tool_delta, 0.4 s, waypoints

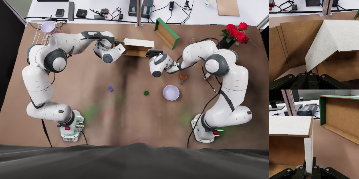R 147 1147 765, -1 47 88, 100 7 -2, 10. L -130 1113 763, 19 70 69, 97 -5 -22, 0. Camera 1219, -1 95 32, 100 1 0

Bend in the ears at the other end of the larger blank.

R497499499500500500490 L475478462503499501499
